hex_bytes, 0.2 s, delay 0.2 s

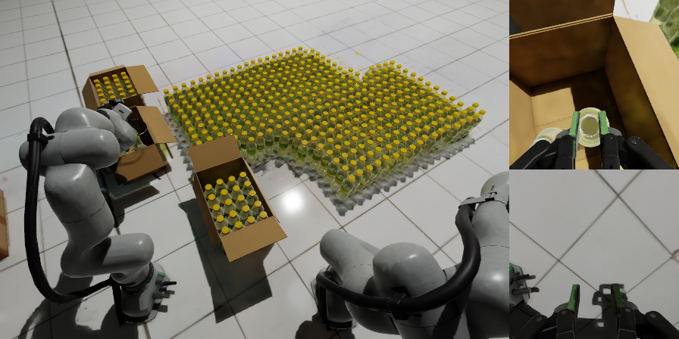R 721 773 283, 0 100 0, 97 0 -24, 41. L -651 900 938, -20 74 64, 96 0 29, 26. Camera 1104, 0 80 59, 100 0 0

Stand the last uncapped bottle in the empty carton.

8008008008008008008DF7CA80283A800800800FF4
